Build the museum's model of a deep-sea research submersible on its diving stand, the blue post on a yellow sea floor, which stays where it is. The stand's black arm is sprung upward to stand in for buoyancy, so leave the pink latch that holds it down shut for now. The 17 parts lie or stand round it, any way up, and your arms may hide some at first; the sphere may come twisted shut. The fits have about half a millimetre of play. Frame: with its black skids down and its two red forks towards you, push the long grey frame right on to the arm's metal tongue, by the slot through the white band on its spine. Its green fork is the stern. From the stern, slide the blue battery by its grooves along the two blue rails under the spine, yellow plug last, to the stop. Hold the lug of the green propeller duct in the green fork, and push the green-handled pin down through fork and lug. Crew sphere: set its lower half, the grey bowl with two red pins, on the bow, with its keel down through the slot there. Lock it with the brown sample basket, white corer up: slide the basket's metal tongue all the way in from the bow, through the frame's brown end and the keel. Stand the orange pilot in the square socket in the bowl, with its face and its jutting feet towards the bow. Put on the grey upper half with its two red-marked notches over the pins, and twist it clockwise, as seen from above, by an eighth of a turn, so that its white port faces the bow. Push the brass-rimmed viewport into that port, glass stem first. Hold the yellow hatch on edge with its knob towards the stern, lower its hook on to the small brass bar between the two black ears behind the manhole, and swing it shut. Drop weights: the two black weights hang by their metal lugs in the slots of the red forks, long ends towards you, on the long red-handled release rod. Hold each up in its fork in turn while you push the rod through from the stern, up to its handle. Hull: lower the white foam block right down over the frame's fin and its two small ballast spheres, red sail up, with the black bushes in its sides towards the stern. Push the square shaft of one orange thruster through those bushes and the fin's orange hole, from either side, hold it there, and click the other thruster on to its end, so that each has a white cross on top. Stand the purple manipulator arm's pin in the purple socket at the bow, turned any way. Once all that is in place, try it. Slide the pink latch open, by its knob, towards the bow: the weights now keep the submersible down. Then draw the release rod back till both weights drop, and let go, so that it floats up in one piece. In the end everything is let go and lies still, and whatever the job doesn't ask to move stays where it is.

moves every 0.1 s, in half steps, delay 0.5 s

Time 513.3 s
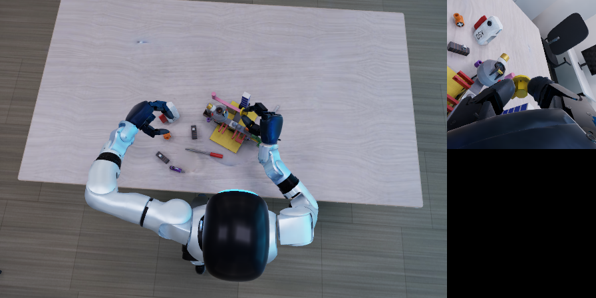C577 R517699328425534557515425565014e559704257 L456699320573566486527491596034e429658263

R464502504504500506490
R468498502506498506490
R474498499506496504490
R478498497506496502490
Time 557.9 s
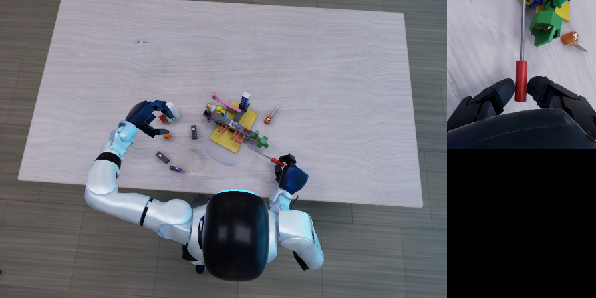C577 R551734293477580556539455580013e561701223 L456699320573566486527491596035e429658263

R492500504
R494500502
R496500504
R496500504
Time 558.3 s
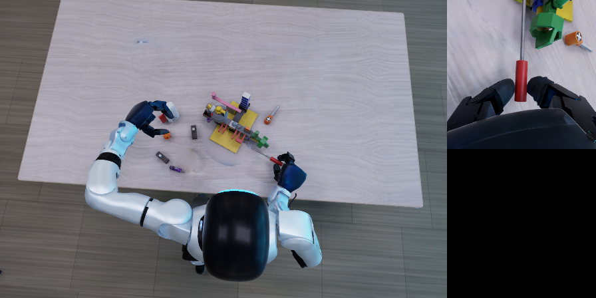C577 R549734294476580555541457581013e561702224 L456699320573566486527491596035e429658263

R496498504
R496498504
R496498504
R496498504
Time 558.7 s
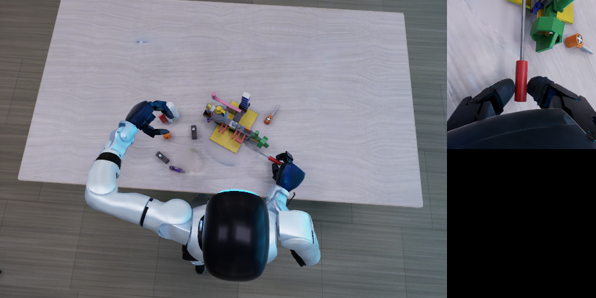C577 R548734295476580555541457581013e560703225 L456699320573566486527491596035e429658263

R496498504
R496498504
R496498504
R496498504
R496498504
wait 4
R494496502
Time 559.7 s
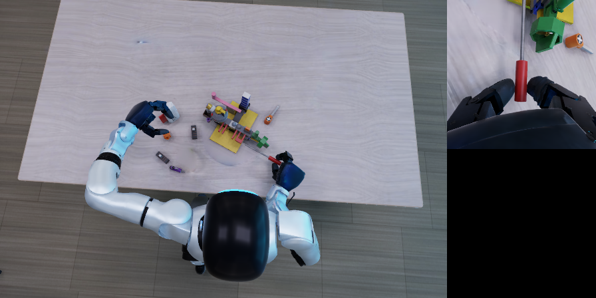C577 R548734295476580555541457581013e560703225 L456699320573566486527491596035e429658263

R490494503
R490494503
R494494502
R496496502
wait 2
